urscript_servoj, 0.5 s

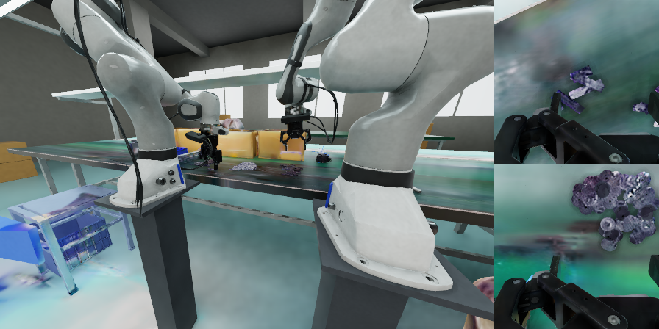R joints 4 7 19 -141 -15 144 36, 435 -134 87, 0 -12 -99, 0 99 -12, 88. L joints -78 -46 96 -174 95 129 -48, 245 265 9, 4 10 -99, 39 91 11, 87. Camera -377 -154 225, 91 32 -27, 34 -94 0
servoj([0.0725, 0.1239, 0.3286, -2.4637, -0.2577, 2.5147, 0.6357]) # right
rq_move(0) # right
servoj([-1.3529, -0.8115, 1.6722, -3.0326, 1.6610, 2.2541, -0.8365]) # left
rq_move(3) # left

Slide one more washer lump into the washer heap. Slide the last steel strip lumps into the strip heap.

servoj([-1.3174, -0.7856, 1.6692, -3.0264, 1.6552, 2.2807, -0.8002]) # left
rq_move(2) # left
